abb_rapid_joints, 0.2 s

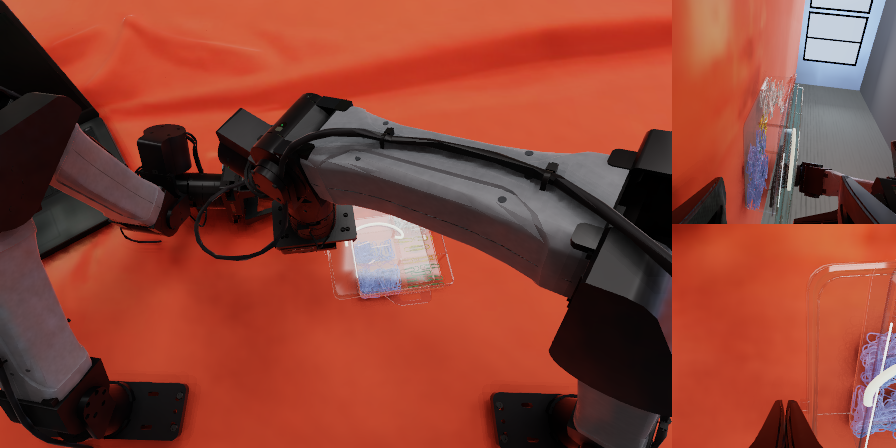R joints 56 122 100 -67 0 48, 230 35 76, 2 1 -100, 15 -99 -1, 3. L joints -8 126 42 52 79 -65, 324 99 50, 3 -99 -11, 11 -10 99, 55. Camera 50 -4 565, 39 2 -92, 3 -100 -1
T_ROB_R: MoveAbsJ [56.4,122.5,100.3,-67.0,0.4,48.0], vmax, fine, tool0;
T_ROB_R: g_MoveTo 3.0;
T_ROB_L: MoveAbsJ [-7.6,126.1,41.8,52.0,78.7,-64.6], vmax, fine, tool0;
T_ROB_L: g_MoveTo 55.3;

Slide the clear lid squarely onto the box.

T_ROB_R: MoveAbsJ [56.2,124.3,100.5,-66.9,-0.1,48.3], vmax, fine, tool0;
T_ROB_R: g_MoveTo 2.0;
T_ROB_L: MoveAbsJ [-6.9,123.1,42.6,51.8,78.9,-62.7], vmax, fine, tool0;
T_ROB_L: g_MoveTo 56.4;
